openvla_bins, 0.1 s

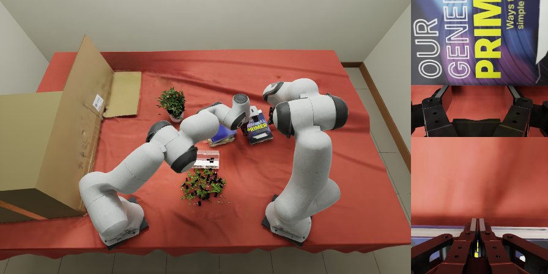R 395 -91 1340, -23 51 83, 24 86 -46, 1. L 232 -43 1347, 19 43 88, 23 85 -47, 60. Camera 1181, 1 -48 -88

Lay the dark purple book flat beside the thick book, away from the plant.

128 129 130 128 129 128 1 127 129 129 128 127 128 180
